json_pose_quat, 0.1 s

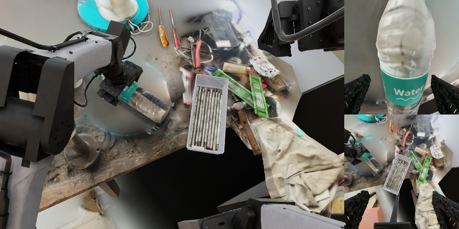R 274 -280 436, 50 -2 -87, -3 -100 1, 94. L 460 -17 58, 11 -20 -97, 67 -71 22, 94. Camera 62 2 680, 41 -21 -89, -23 -96 12
{"right": {"position": [0.274, -0.280, 0.436], "rotation": [0.009, 0.966, -0.012, 0.257], "gripper": 0.094}, "left": {"position": [0.460, -0.017, 0.058], "rotation": [0.114, 0.925, 0.361, 0.014], "gripper": 0.094}}

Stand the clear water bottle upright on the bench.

{"left": {"position": [0.467, -0.024, 0.042], "rotation": [0.119, 0.923, 0.364, 0.020]}}
